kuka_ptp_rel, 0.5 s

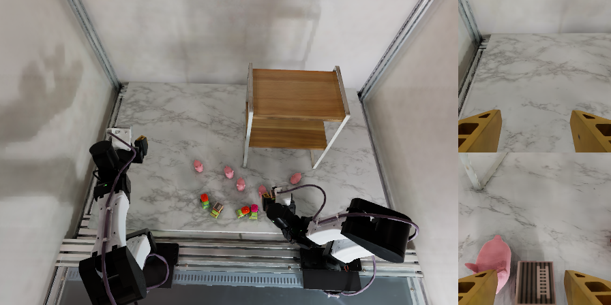R joints 64 86 9 34 42 32, 219 -126 33, 84 17 -51, 20 -98 -1, 49. L joints 22 56 32 2 20 9, 336 368 212, 93 -2 -36, -2 -100 0, 49. Camera -127 47 978, 48 0 -88, 3 -100 2

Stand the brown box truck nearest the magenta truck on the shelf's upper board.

R: PTP_REL {A1 0.12, A2 -0.49, A3 1.03, A4 -1.18, A5 0.67, A6 0.43}
R: GRIP(15.2)
L: GRIP(50.4)
